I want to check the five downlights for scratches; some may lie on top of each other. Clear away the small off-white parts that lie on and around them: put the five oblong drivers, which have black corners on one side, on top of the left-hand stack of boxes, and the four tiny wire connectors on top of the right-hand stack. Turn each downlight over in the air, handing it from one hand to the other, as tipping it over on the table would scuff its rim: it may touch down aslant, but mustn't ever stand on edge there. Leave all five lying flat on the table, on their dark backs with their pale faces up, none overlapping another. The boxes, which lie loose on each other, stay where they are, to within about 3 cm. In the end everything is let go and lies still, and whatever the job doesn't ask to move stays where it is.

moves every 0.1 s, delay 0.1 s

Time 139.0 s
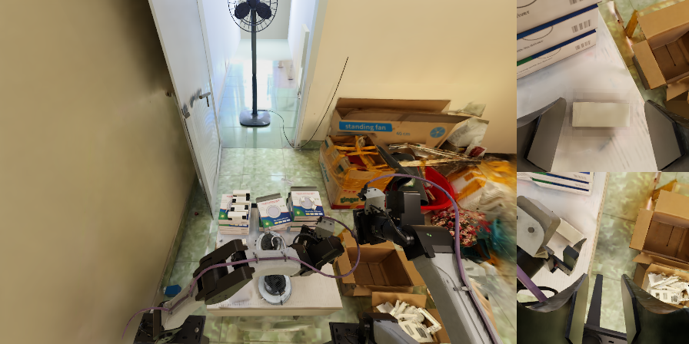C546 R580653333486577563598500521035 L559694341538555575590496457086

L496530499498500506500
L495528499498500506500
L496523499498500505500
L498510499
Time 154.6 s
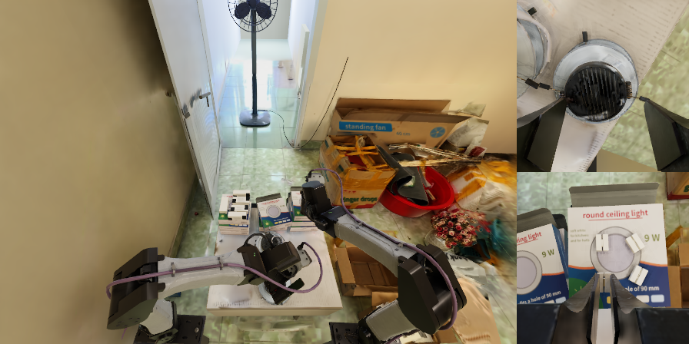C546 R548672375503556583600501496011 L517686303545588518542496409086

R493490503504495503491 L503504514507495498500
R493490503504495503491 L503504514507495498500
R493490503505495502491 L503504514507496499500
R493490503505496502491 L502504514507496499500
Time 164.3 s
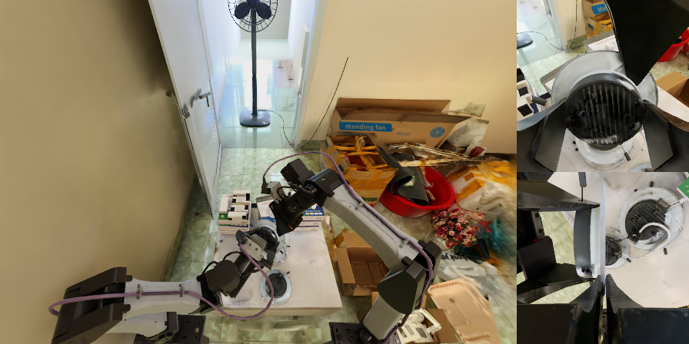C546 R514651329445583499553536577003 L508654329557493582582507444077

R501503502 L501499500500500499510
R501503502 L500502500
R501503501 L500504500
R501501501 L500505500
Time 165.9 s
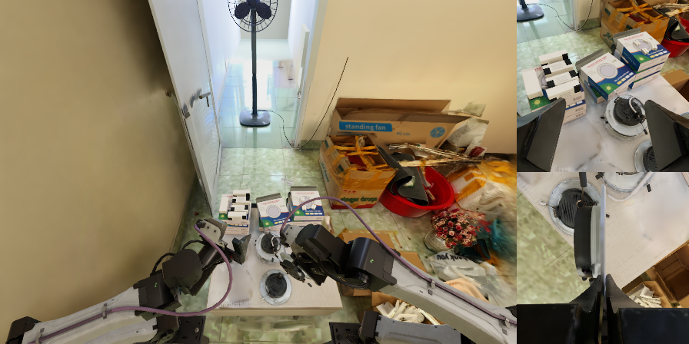C546 R535661304469586541562486577003 L481639328547508588589495454086

R534536496541525486499 L432541506460498525500
R530533499542523488499 L434545504456499524500
R525526502538521490499 L443543498456502520500
R522522501534518491499 L451539494457505516500
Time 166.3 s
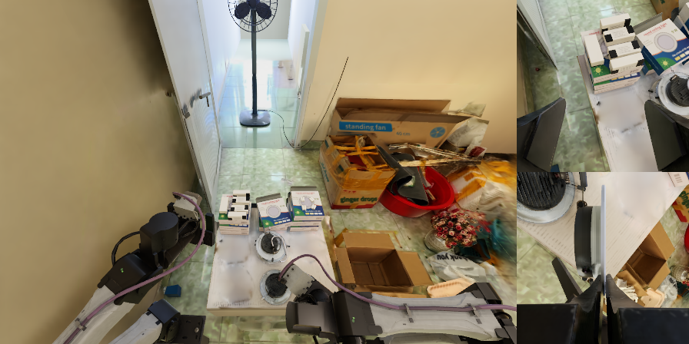C546 R544679295495570572562446557003 L452643338524546585596501473086

R518512506527512492499 L460530487464506511500
R517507509522507489499 L466520486472505508500
R516500512517504491499 L479514483480505505500
R515495512513501491499 L487509484486505503500
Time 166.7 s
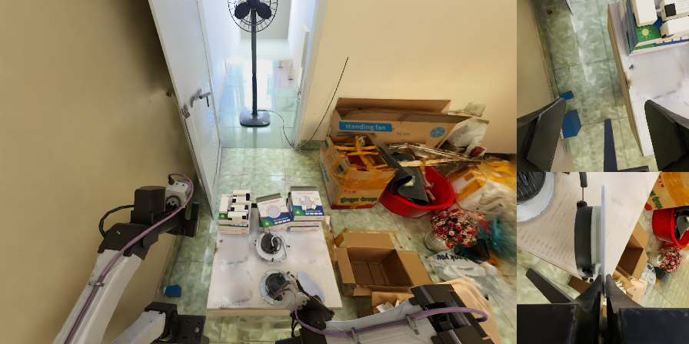C546 R546685294508558581562433542003 L439649339516569570597503475086

R513490511511499493499 L496506486490505501500
R513488511510498493499 L499505488492504500500
R513488511509498493499 L503504490493503500500
R513488511509498493499 L502503491493502499500
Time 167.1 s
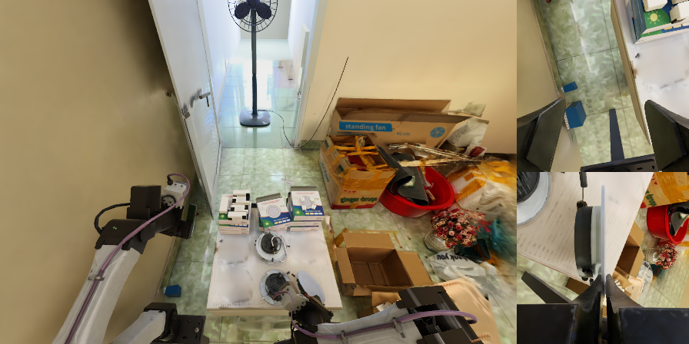C546 R546686294510556583562432539003 L437651338516573566596504473086

R513488510509497493499 L502503491493502499500
R513488510509497493499 L502502492494501499500
R513488510509498493499 L502502491494501499500
R513488510509498493499 L502502492494501499500
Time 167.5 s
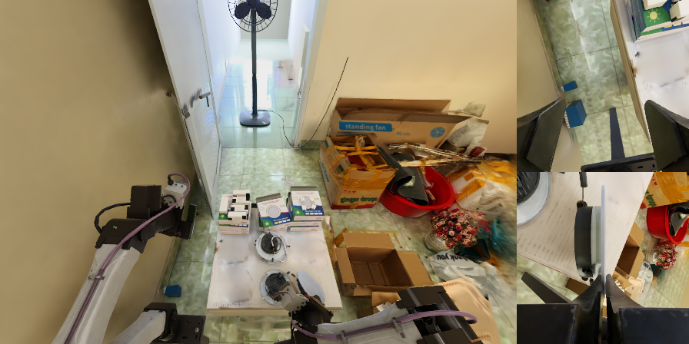C546 R546686294510555583562432538003 L437651338516574566596504472086

R513488510509498493499 L502502492494501499500
R513488510508497493499 L502502492494501499500
R513488510508497493499 L502502492494501499500
R513488510508497493499 L502502492494501499500
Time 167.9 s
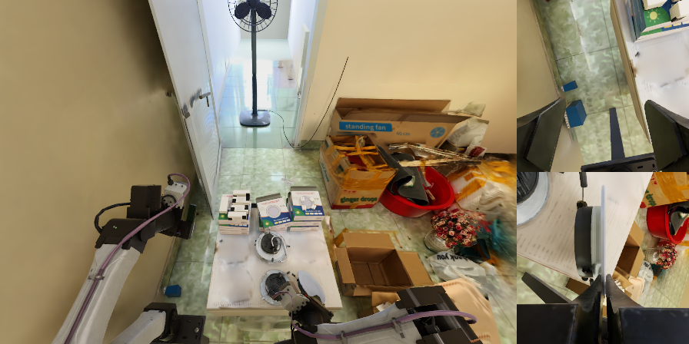C546 R546686294510555583562432538003 L437651338516574565596504472086

R512488510508497493499 L502503492495501499500
R513488510508497493499 L502503493496501499500
R513488510508497493499 L501503495
R513488510508497493499 L501502497
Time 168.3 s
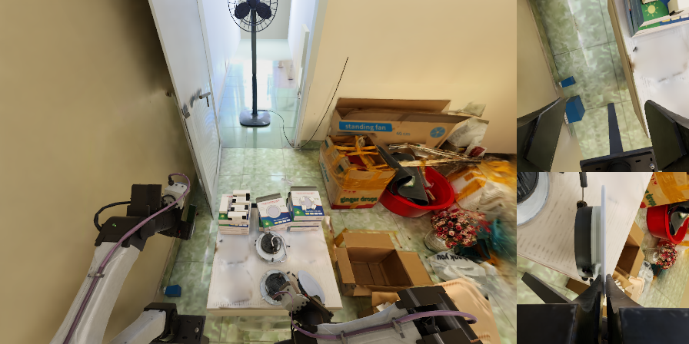C546 R546686294510555583562432538003 L437651336517576563596502471086

R512488510508497493499 L501501498
R513488510508497493499 L500501498
R511489509507497493499 L500501498
R510490509507498494499
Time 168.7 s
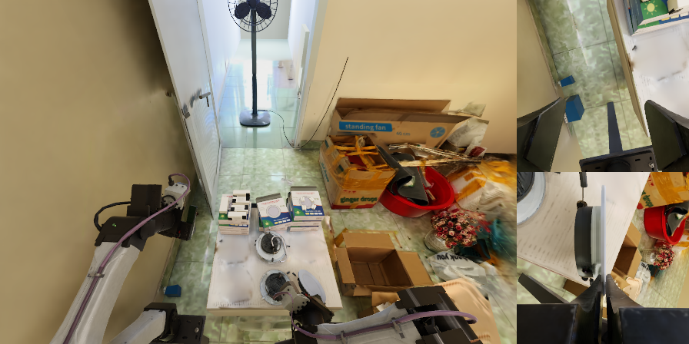C546 R547686295510554584561430537003 L437651336517576562596502471086

R509490508507498494499
R510490508506498494499
R510491508506498495499
R509491507506498495499
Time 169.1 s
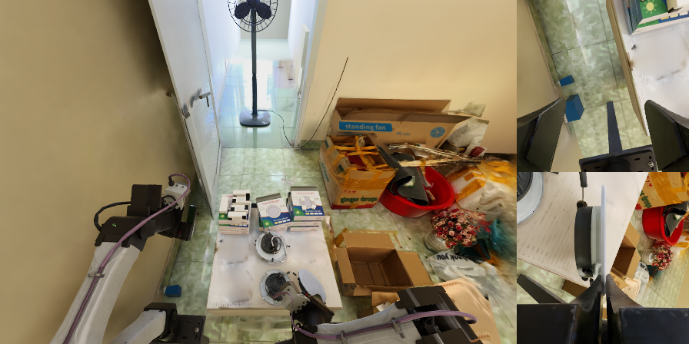C546 R547686295511553584561430537003 L437651336518577562596501471086

R509491507506498495499
R509491508506498495499
R509491508506498495499
R510493508506498493499
R511495508507498491499
R514498508507498486499
R516501509507498483499
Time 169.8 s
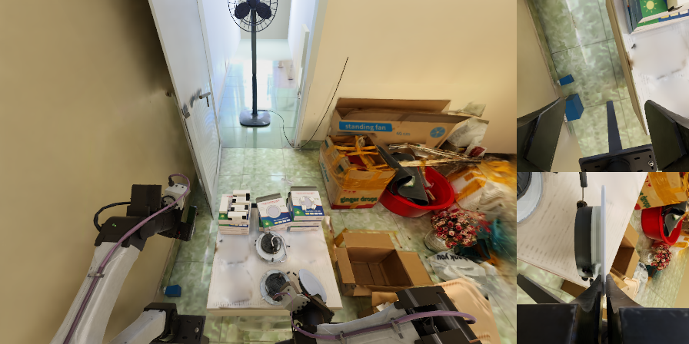C546 R547686295511553584559428537003 L437651336518577562596501471086

R517502509507498481499
R518502509507497481499
R517502509507497480499
R517502509507497480499
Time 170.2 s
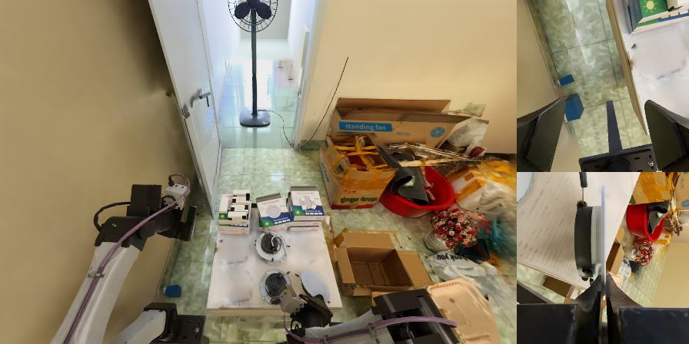C546 R550690296518549585549420535003 L437651336518577562596501471086

R516502509507497480499
R516501509507497480499
R515501509506497480499
R514501509506497481499
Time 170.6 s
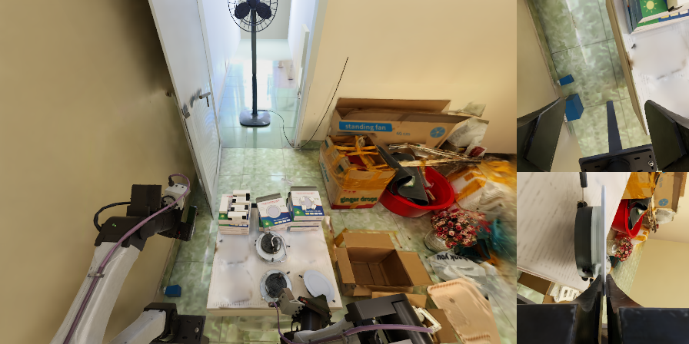C546 R554693297526542587535412532003 L437651336518577562596501471086

R514502508506496481499
R514502508506496481499
R512501507505497484499
R511500506503498487499
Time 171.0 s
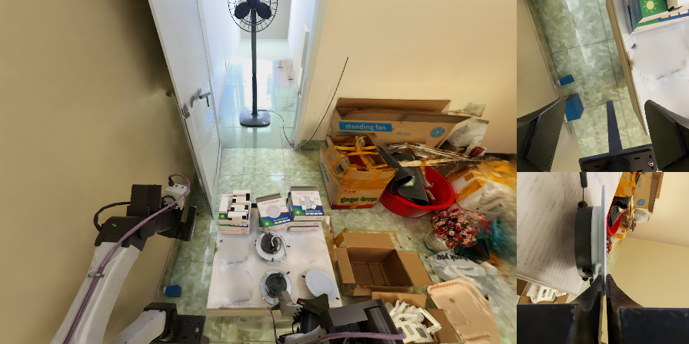C546 R556695298530533589519406529003 L437651336518577562596501471086

R509499504502499491499
R508498503501500494499
R507498503501500495540
R507498502501500495540
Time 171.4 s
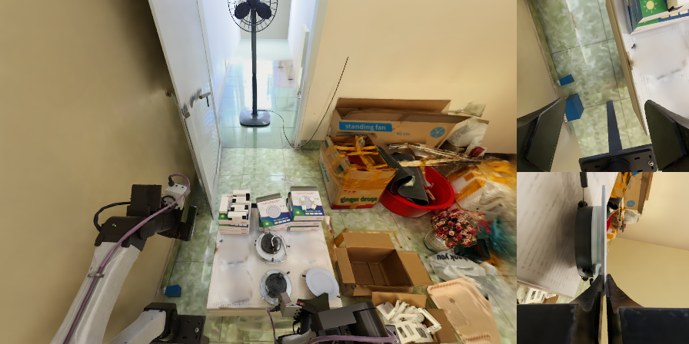C546 R557696299530530590514405527008 L437651336518577562596501471086

R507498502501500495533
R508497502501500495506
R507497502501500495500
R507496502501500495500
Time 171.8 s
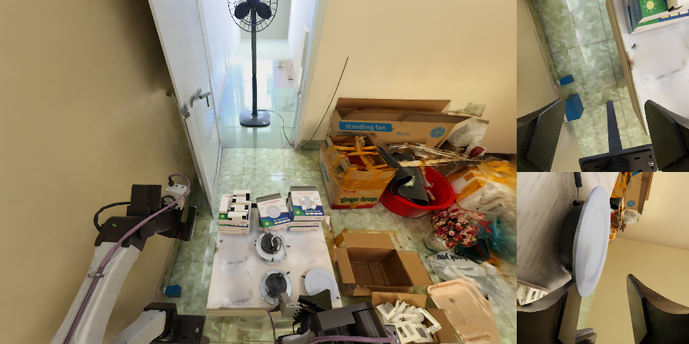C546 R557696299530530590514405527046 L437651336518577562596501471086

R508496502501500495500
R507496502501500495500
R502494495500501496500
R497492487500501496500
R494488478500501496500 L508502496500502500500
R495483471501501494500 L515505492500503501500
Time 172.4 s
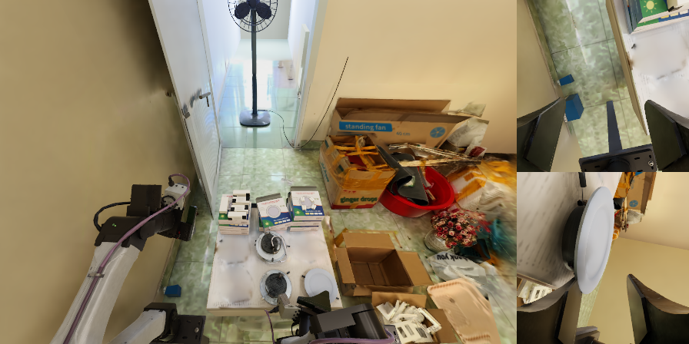C546 R554697296529532590516406528046 L437651336518577562596501471086

R501468473501503494500 L534507486502508501500
R506455476501504495500 L549509481503512501500
R517440497501506499500 L562519478500515501500
R526428514501506503500 L568527481497515502500
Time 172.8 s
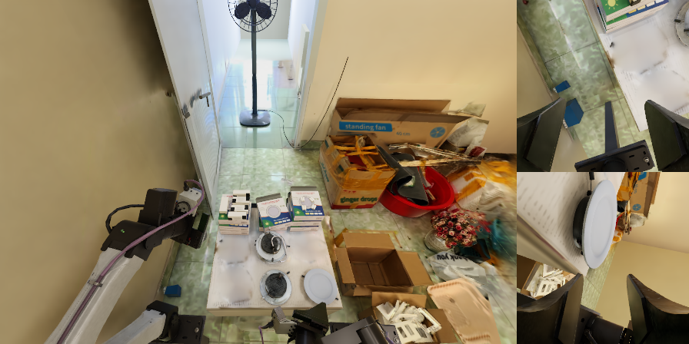C546 R550692288526534590518406531046 L451652330528576559589502455086

R536435533499509515500 L570530481497515503500
R544446545497511522500 L571529480498514503500
R546453550498510523500 L569530480500514502500
R540459549498507524500 L568531480501514501500
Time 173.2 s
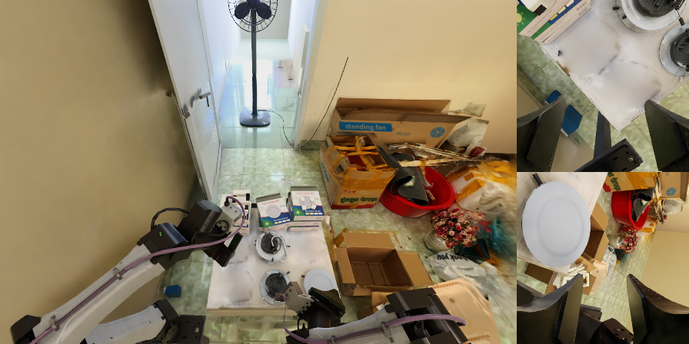C546 R558677296527549583549419532046 L475659321540580545574502433086

R529465544498504523500 L568537480501517501500
R521470540497501523500 L568543479501519501500
R514469539499499522495 L566549479501520500500
R508466540499497524495 L565551479501521499500
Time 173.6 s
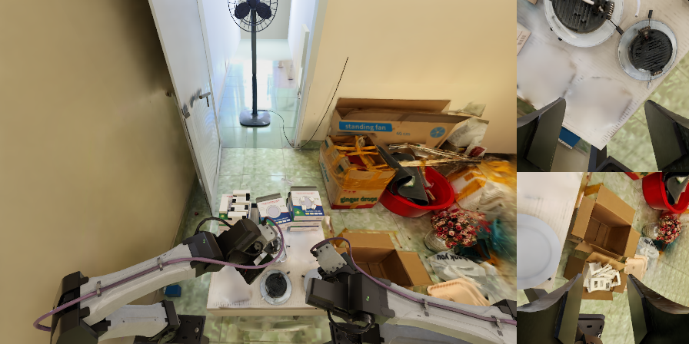C546 R571666309523561576577441525046 L497670313546582533556502417086

R503464542500495526500 L563544482502521498500
R501463545502493527500 L563536484502521496500
R498470547500491528500 L546533488501516498500
R497475550498490529500 L534530493500511500500
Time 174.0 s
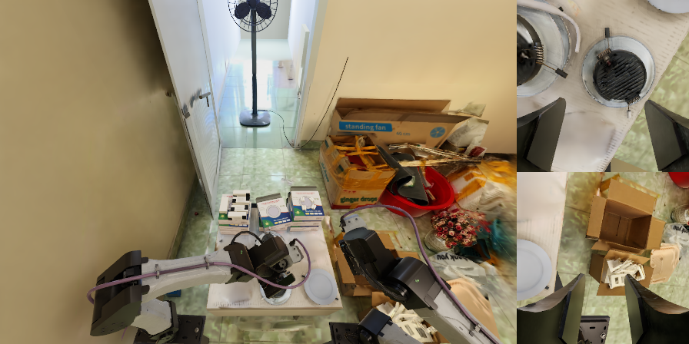C546 R582658319516572568593466515042 L515687307549585521536502407086

R493479545498490528500 L520522496500507501500
R490481538499490527500 L512517497500504501500
R486482528504490522500 L508509496501503500500
R485481520507491517500 L507505496
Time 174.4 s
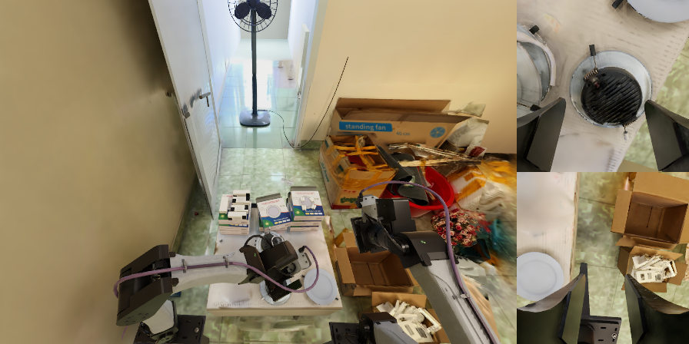C546 R585657328501581559598488514042 L518693307548586518533502405086

R487484513507492511500 L506504496
R490486511507493506500 L505504497
R493487510507495504500 L504505497
R495488509507496502500 L504505496
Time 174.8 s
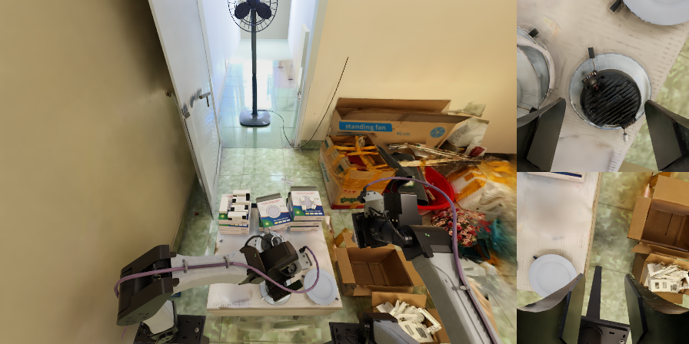C546 R582656330490580559598499518042 L519693307549586518532502405086

R496488509507497502500 L504505496
R497488509507497501500 L504505496
R497488509507497501500 L504505496
R498488509507498501500 L504505496
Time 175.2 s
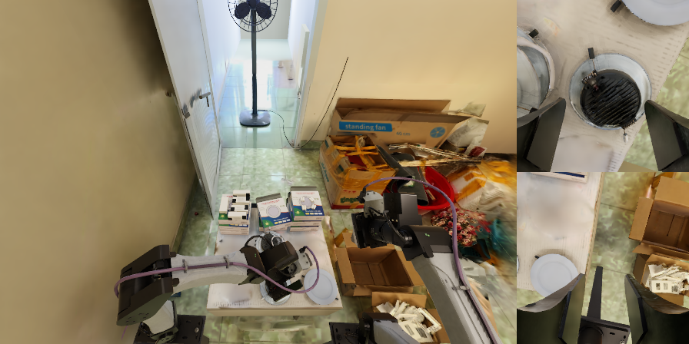C546 R581656330489580559598499519042 L519693307549585518532502405086

R497488509507498501500 L503505497
R497488509507497501500 L501503499
R498488509507498501500
R498488509507498501500
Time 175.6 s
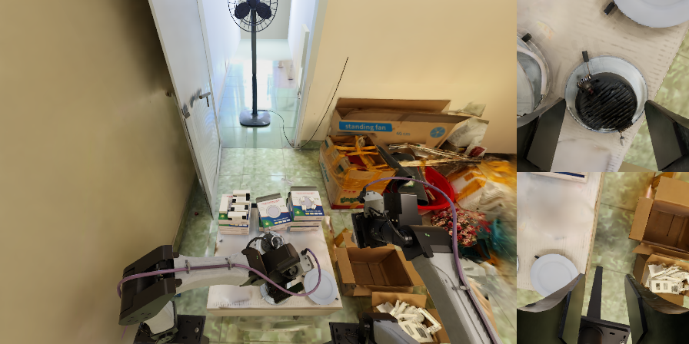C546 R581656330489580559598499519042 L520694306549585517530502405086

R497488509507498501500 L499501501
R497488509507498501500
R498488510507498501500
R498488509507498501500
R498488509507498501500 L499501501
R498488509507498501500
R498488509507498501500
R497488509507498501500
R497488509507498501500
R498488509507498501500
R498488509507498501500
R498488509507498501500
R497488509507498501500
R498488509507498501500 L498508499499500502500
R498488509507498501500 L496514499498500505500
R498488509507498501500 L495522498497500507500
R497488509507498501500 L494525497497500509500
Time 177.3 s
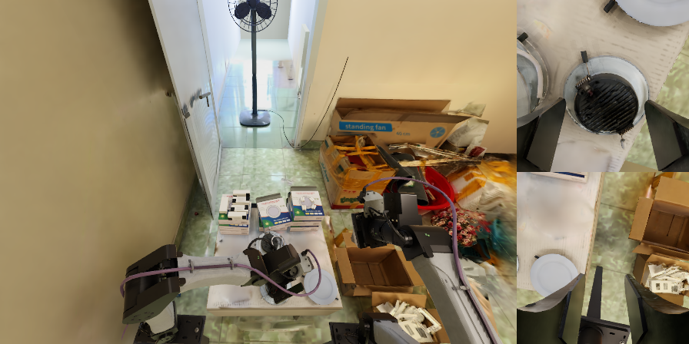C546 R581656330489580559598499519042 L520698306546587516530502405086

R497488509507498501500 L494520497497500507500
R498488509507498501500 L496514498498500506500
R498488509507498501500 L498506499499500503500
R498488509507498501500 L498504499
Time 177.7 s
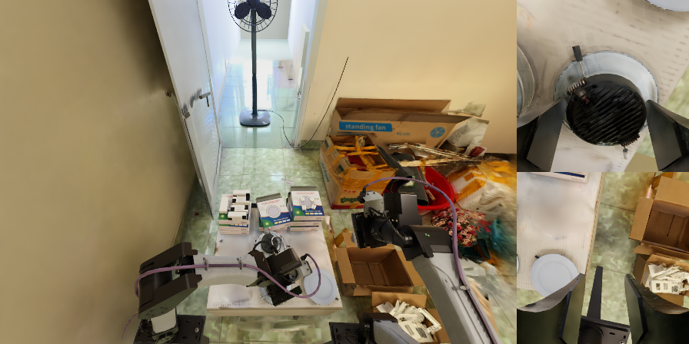C546 R581656330489580559598499519042 L518704305540590514530501405086

R498488509507498501500 L499502499
R498488509507498501500 L499501499
R498488509507498501500 L499501499499500502475
R498488509507498501500 L499502499499500502475
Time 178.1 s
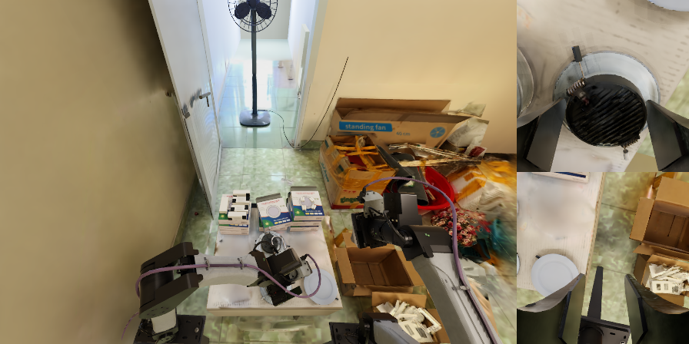C546 R581656330489580559598500519042 L518704305540591514530501405082

R499488509507498501500 L498501499499500502484
R499489509506498501500 L498501499500500502486
R500491508505499500500 L498501499500500502486
R500493507505499500500 L498501499500500502486
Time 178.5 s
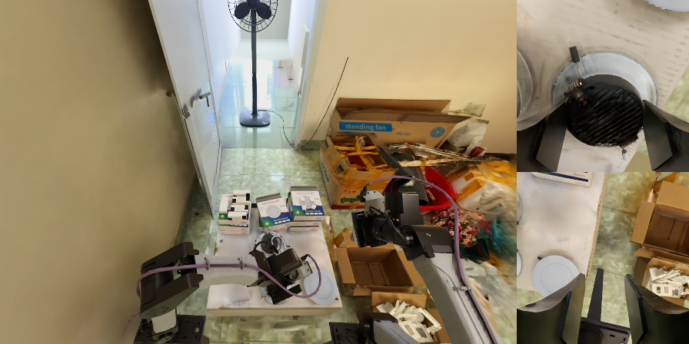C546 R581655331487579560598500520042 L518704305540591513530501405076

R500494506504500500500 L501486501501500498490
R500495506504500500500 L505472502503500493490
R500495506504500500500 L508454503504500488490
R500495506504500500500 L511437504506500483490
R490494500501496501500 L503431509511494478490
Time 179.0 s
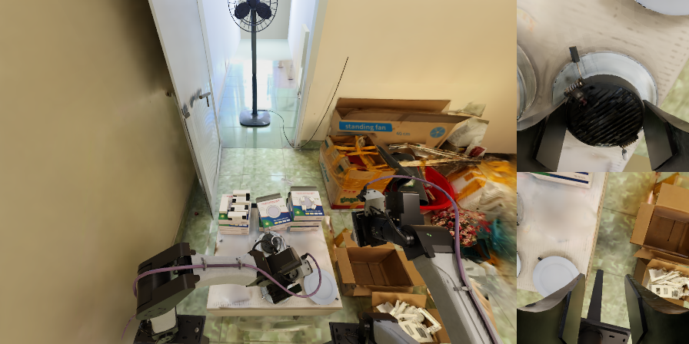C546 R581654331487579560598500521042 L519700306544589515530501405076

R479493495498492503500 L493436513515487476490
R456486492496484506500 L486443517519482473490
R437483488492477509500 L487444521521478470490
R424482484488472511500 L492440527523476465490
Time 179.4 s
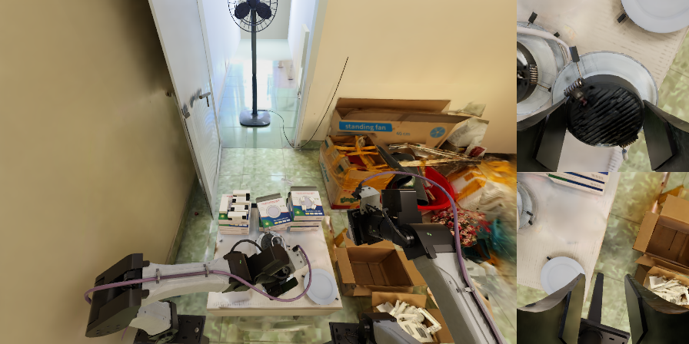C546 R573649332478577560595501532042 L516684308559575531538509408076

R420482480486471511500 L494433532525475461490
R419481478485470511500 L492432537527475460490
R419480477485470510500 L489432540528475459490
R423480480487471510500 L487440543526475462490
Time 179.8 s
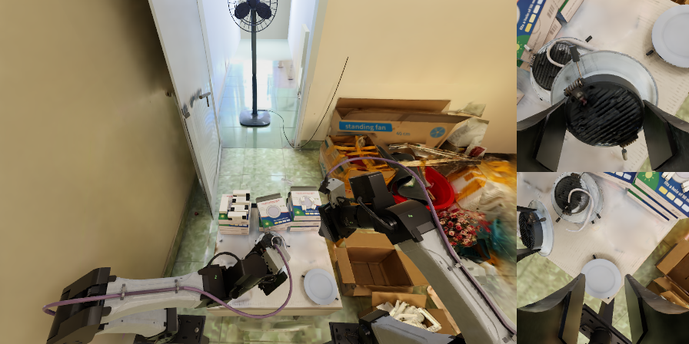C546 R542639328449577540574514566042 L512672316567542561561517422076

R427481482488472509500 L485446543524477465490
R443492488488479506500 L489446537521481468490
R455502494488484502500 L494447530519486470490
R475513495488491498500 L496451520515490474490
